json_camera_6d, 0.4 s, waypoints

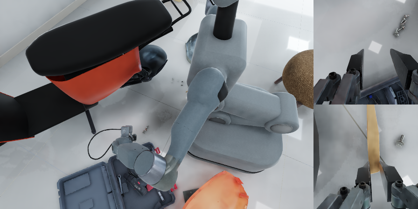R 331 -154 1492, -11 57 82, -51 -74 44, 14. L -169 202 1151, 0 -3 100, 100 1 0, 36. Camera 1244, 1 -51 -86
{"right": {"position": [0.331, -0.154, 1.492], "rotation": [-0.850, 0.370, -0.374, -0.514, -0.736, 0.440], "gripper": 0.014}, "left": {"position": [-0.169, 0.202, 1.151], "rotation": [0.011, -1.000, -0.026, 1.000, 0.011, -0.004], "gripper": 0.036}}

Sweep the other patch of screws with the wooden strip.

{"right": {"position": [0.337, -0.158, 1.520], "rotation": [-0.828, 0.409, -0.385, -0.552, -0.719, 0.422], "gripper": 0.000}, "left": {"position": [-0.169, 0.202, 1.150], "rotation": [0.011, -1.000, -0.026, 1.000, 0.011, -0.005], "gripper": 0.036}}
